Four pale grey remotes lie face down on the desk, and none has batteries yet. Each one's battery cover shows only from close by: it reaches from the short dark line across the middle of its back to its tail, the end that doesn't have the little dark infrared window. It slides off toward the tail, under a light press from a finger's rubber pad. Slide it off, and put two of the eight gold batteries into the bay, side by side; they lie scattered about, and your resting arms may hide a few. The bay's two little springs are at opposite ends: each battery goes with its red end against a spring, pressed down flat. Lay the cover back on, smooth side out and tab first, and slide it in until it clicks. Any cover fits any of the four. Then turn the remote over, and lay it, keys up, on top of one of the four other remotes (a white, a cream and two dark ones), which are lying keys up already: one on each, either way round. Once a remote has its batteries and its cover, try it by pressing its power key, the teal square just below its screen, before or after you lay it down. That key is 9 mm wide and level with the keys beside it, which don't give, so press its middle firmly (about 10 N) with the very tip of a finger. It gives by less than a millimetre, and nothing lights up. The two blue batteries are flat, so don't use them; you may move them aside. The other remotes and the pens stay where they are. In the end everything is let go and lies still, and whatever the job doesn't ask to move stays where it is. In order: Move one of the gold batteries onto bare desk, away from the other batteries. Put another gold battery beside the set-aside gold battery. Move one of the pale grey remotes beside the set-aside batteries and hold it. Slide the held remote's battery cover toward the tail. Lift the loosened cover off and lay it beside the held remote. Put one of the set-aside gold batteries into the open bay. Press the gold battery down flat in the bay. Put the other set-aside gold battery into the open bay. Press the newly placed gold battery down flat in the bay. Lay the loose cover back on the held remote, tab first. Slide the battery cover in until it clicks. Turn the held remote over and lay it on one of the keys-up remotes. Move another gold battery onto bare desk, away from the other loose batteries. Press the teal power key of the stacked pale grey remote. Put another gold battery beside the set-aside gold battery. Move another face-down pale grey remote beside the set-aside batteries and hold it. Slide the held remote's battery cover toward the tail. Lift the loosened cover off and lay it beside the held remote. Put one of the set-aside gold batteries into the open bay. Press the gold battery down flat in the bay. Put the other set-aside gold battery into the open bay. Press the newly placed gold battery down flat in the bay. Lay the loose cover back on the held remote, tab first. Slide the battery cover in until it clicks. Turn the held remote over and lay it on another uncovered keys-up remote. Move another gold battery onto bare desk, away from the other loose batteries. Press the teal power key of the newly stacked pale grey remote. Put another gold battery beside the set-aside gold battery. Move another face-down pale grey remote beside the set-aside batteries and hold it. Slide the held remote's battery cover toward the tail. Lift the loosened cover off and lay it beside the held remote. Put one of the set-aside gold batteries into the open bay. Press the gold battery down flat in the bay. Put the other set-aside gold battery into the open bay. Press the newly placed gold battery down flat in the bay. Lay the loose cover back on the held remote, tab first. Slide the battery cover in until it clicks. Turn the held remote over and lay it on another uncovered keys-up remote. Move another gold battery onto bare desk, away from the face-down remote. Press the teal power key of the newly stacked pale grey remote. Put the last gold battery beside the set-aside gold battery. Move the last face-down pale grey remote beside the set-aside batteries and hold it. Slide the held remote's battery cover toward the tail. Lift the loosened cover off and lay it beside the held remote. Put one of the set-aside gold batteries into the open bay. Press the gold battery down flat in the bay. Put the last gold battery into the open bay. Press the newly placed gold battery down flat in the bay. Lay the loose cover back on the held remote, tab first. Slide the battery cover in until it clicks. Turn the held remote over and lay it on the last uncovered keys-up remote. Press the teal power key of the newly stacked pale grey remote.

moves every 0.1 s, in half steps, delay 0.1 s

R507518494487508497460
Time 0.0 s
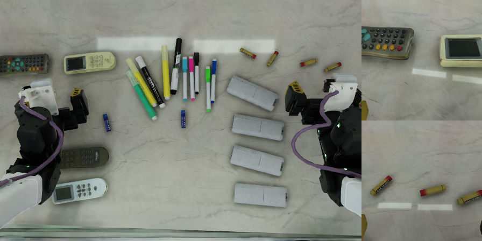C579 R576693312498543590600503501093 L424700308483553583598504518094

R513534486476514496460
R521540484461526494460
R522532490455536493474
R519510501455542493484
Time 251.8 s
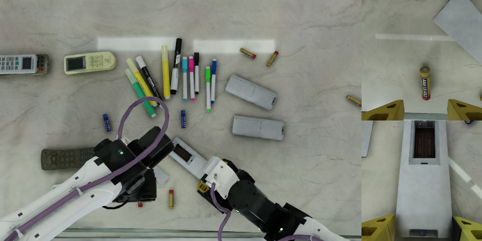C579 R514710262442567547563501578044 L474702250501598481600500506034

L502506499499498498492
L504514501501496498492
L505528503501494498495
L507538504501492498500
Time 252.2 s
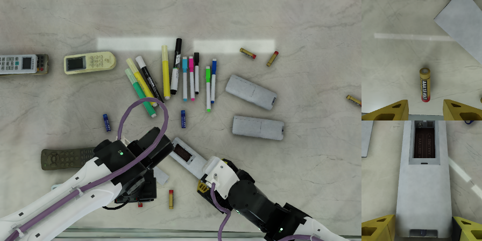C579 R514710262442567547563501578044 L474703250501598481600500507027

L504538501500494500500
L502532501
L503520503
L503514505
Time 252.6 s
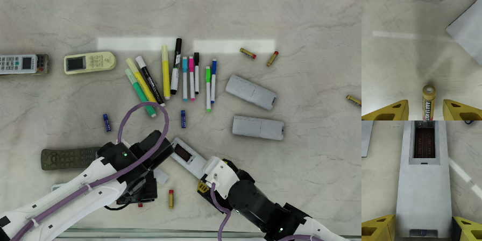C579 R514710262442567547563500578044 L474710249501598480599501511027

L505506505
L503504503
hold
hold
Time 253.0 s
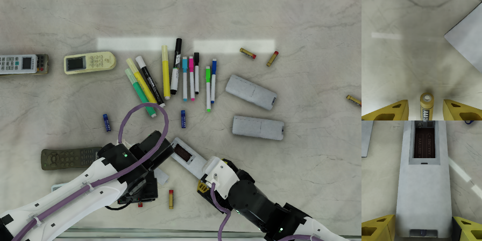C579 R514710262442567547563501578044 L474711250502598481599500511027

hold
hold
L500500500500500500481
L500500500500500500481
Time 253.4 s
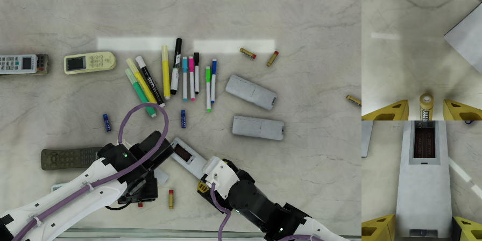C579 R514710262442567547563500578044 L474711250502598481599500511022

L500500500500500500491
hold
hold
hold
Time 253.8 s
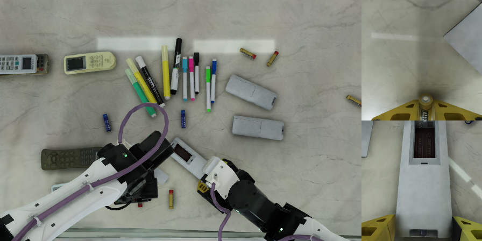C579 R514710262442567547563501578044 L474711250502598481599500511009

L503472505
L508446508503500497500
L517426525510488499500
L525412539515474502500
L542420566524448512500
L549434586528426522500
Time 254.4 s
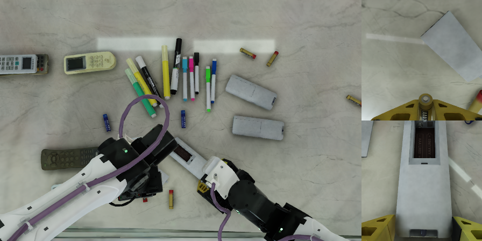C579 R514710262442567547563500578044 L479704254505599485598498519009

L558448596530412529500
L560462596527404532500
L552472580524414527500
L542478566520426522500
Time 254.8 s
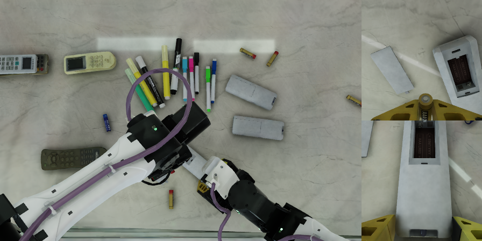C579 R514710262442567547563500578044 L492697270502600498583499555009

L524492545516446514500
L518502537517464508500
L495514514509480512500
L484520502505490513500
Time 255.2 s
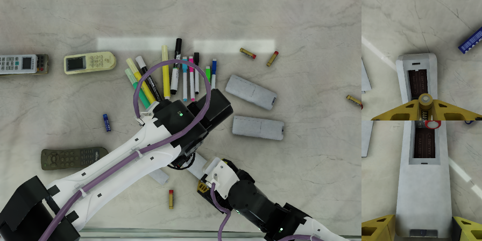C579 R514710262442567547563500578044 L498698277497600503566499575009

L486514502505496511500
L488510501507500511500
L493504504508500508500
L493504506508500508500
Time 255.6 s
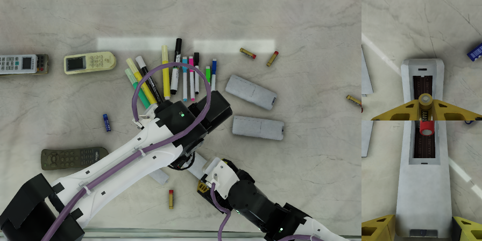C579 R514710262442567547563500578044 L497700276495600502563501578009

L495502505508502506500
L496500507508502506500
L495500505506502507500
L497500505503500505500
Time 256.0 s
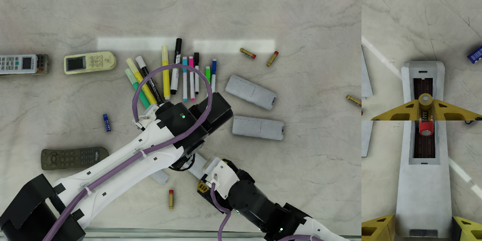C579 R514710262442567547563500578044 L497700276494600504563501578009

L497500503
hold
hold
L502496499
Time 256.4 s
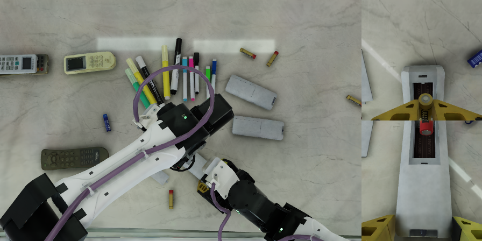C579 R514710262442567547563500578044 L496701277491599506563501578009

L502496499
L502496499
L502496499
L502496499
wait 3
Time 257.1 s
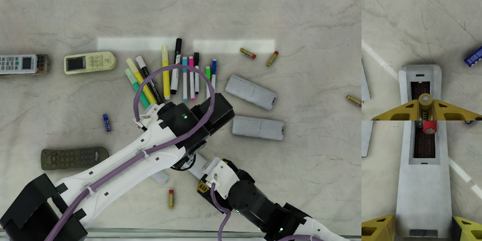C579 R514710262442567547563500578044 L497700277492599506563500578009

L497500497
hold
hold
hold
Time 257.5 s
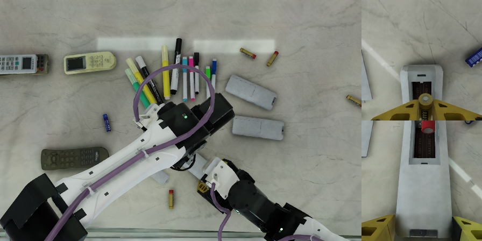C579 R514710262442567547563500578044 L496700277491599506563501578009

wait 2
L502504499
L504506499
L506514500
L508520500
L508524500
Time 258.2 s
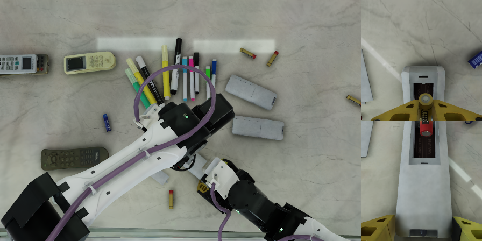C579 R514710262442567547563500578044 L496701277490599505563502578009

L509526502
L509526504503498495500
L509530504503498495500
L507528502
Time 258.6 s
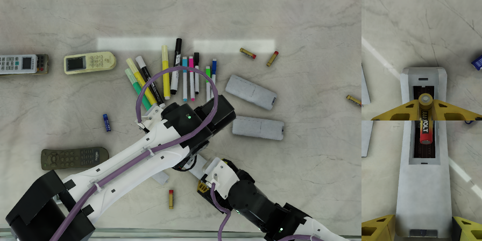C579 R514710262442567547563500578044 L496703277490599505563503578009

L504526501
L504520501
L504518501
L504516501
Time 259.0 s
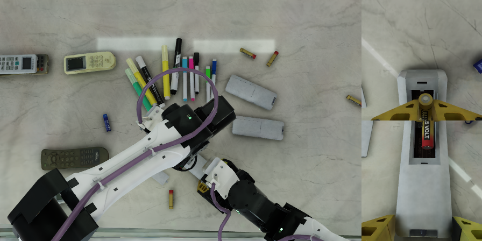C579 R514710262442567547563500578044 L497705277490599505563503578009

L504516501
L504512501
L504508501
L502504501
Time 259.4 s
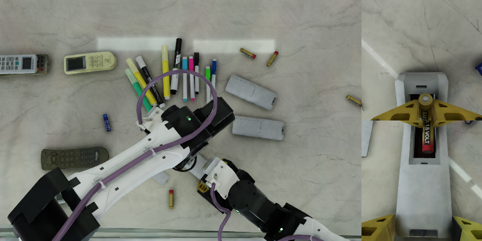C579 R514710262442567547563500578044 L497706277490599505563502578009

hold
hold
hold
L502500499499500498508
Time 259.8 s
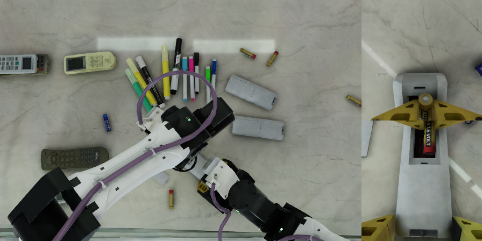C579 R514710262442567547563500578044 L497707277491599506563501578009

L502500499499500498508
L502500499499500498506
L503500503
L505500505
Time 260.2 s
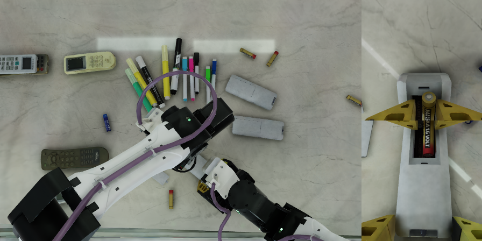C579 R514710262442567547563501578044 L496707276490599505563502578016

L505498505
L508468506505500495500
L509436510506500492500
L508424508506502492500
L508412508506504492500
L489424497499522498500
L469442483493540504500
L471454491494574502500
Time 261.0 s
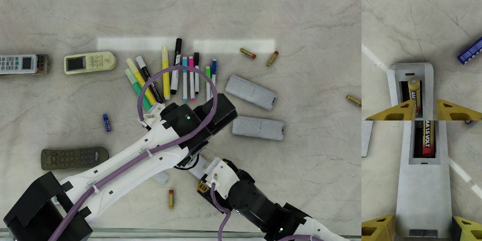C579 R514710262442567547563501578044 L499701278494600508565498576016

L480460503499602496500
L477464508499624496500
L482464517498638494500
L484454519497648495500
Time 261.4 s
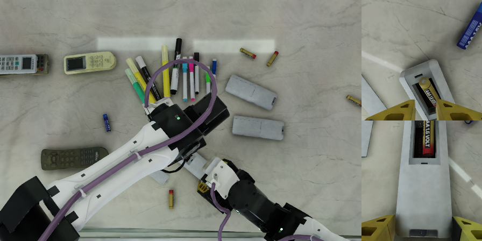C579 R514710262442567547563501578044 L496700277497600506592501540016

L486444516495652497500
L484462510494644500500
L485478506490636503500
L487502499490606503500
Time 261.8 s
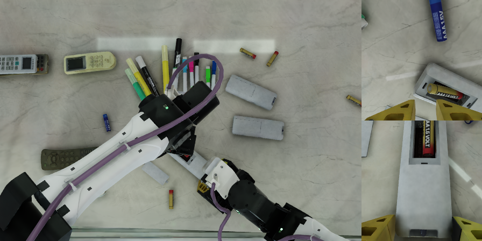C579 R514710262442567547563501578044 L494699280500600503598501482016

L490518494492580502500
L494522493494552502500
L496522493494532502500
L499512498496518499500
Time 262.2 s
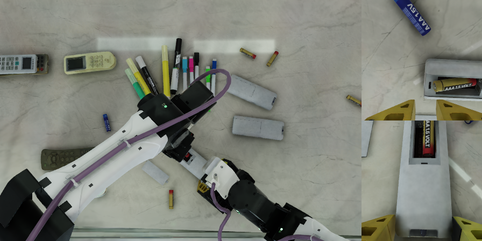C579 R514710262442567547563501578044 L493701279499600500581501442016

L502504501498512499500
L502500499498508499500
L500500500498506499500
L500500500498506499500
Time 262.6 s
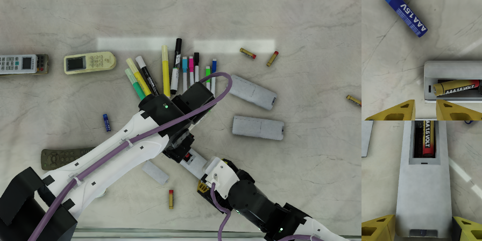C579 R514710262442567547563501578044 L493702279499600500579501439016

L500502500498506499484
L500506500498506499484
L500514500
L498520501
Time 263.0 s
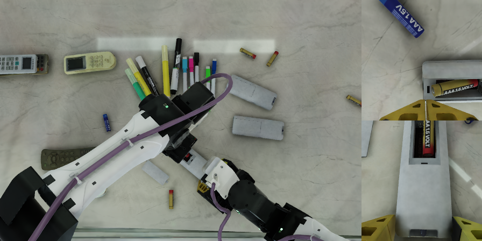C579 R514710262442567547563501578044 L493703279499600500577500436000

L498522501498502501500
L499522502
L502518501
L502514499499502498500
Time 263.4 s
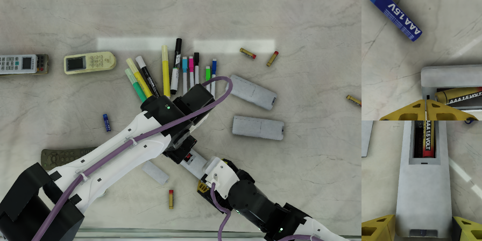C579 R514710262442567547563501578044 L493706278499600499576500435000

L508514492499500496500
L514518482497500497500
L519522470494500493500
L525524462492500492500
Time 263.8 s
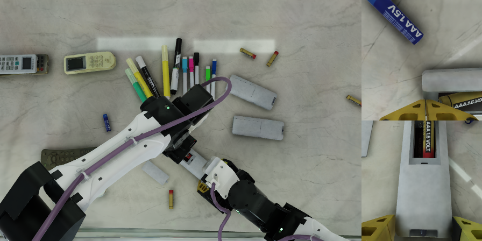C579 R514710262442567547563501578044 L493707279499600499576500435000

L530528457489500490500
L534530450487500491500
L536530449487500491500
L536530449485500491500
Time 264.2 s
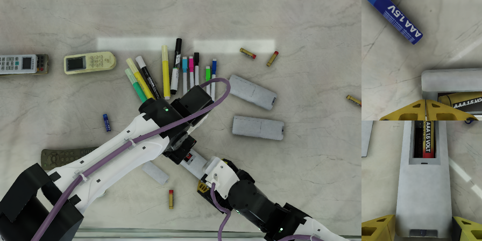C579 R514710262442567547563500578044 L493707279500600500577500436000

L531530453485500491500
L526530456483500492500
L524530457483500492500
L522530457484500494500
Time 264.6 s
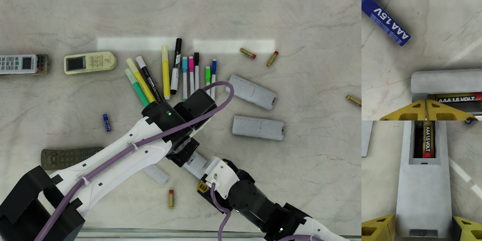C579 R514710262442567547563500578044 L495707277501600501576499435000

L522530457484500494500
L520530460484500494500
L520530460484498494500
L519530460484498494500
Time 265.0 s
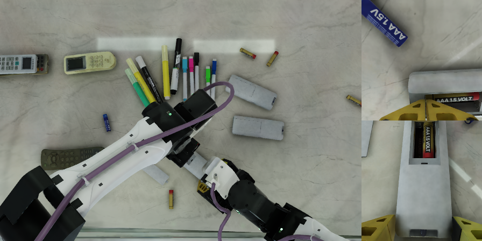C579 R514710262442567547563500578044 L495707277502600500576498435000

L517530461486498495500
L515530463486498495500
L515530463486498495500
L506520467486498502500
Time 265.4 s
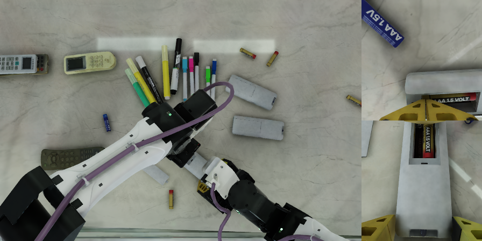C579 R514710262442567547563500578044 L496707277503600500576498435000

L497512472487498507500
L494488479488498511500
L493466487493498512500
L499452490494498510500
L505440495499498504500
L505450497
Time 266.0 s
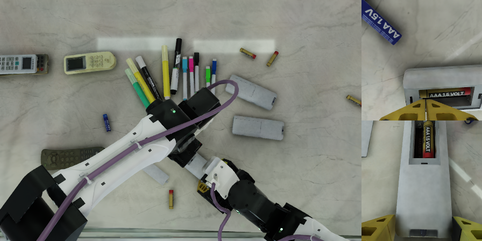C579 R514710262442567547563500578044 L496705277501600498576498435000

L498464492
L494474491
L496476491
L496476493
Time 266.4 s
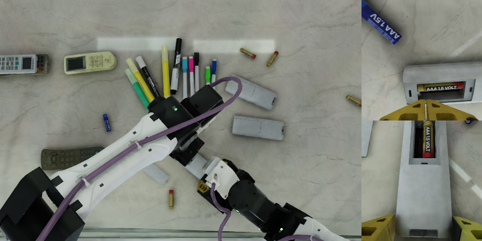C579 R514710262442567547563500578044 L497702277501600498575498434000

L498476494
L499478496
L499482498
L498486501
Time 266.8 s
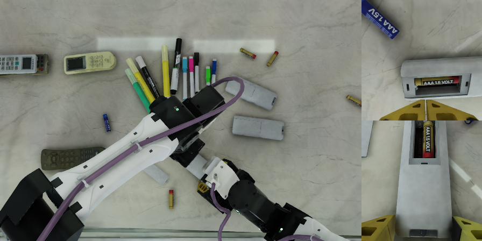C579 R514710262442567547563500578044 L497701276500600497576498435000

L498488501
L501488504
L501490504
L502492506
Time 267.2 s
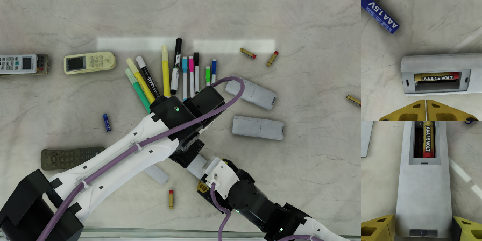C579 R514710262442567547563500578044 L497700275499600496576498435000

L501494504
L501498504
hold
hold
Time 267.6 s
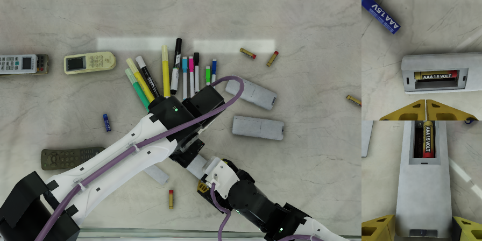C579 R514710262442567547563500578044 L497699275500600497576498436000

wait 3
L501494502502500499526
L501484502502500499526
L488484487501494502518
L475484469497488505500
L478488456504472499500
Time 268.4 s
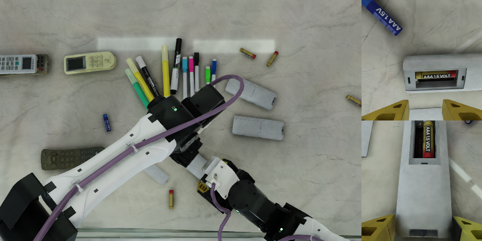C579 R514710262442567547563500578044 L497698276500600498577498436026

L483498449509458494500
L481516428513440493500
L486524421516426490500
L490536405516418492500
